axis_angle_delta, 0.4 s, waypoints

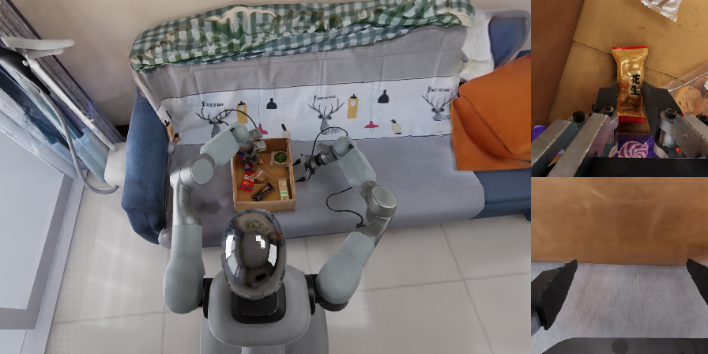R 584 -173 47, -5 70 -71, 100 7 0, 92. L 663 10 45, 8 -25 -97, -94 -34 0, 21. Camera -84 -27 1313, 46 0 -89, -3 -100 -1

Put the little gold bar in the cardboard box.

right position: -0.3 0.6 0.1; gripper: 9.2
left position: 0.0 0.0 1.4; rotation: 0.38 -0.44 -0.82 0.2; gripper: 3.8
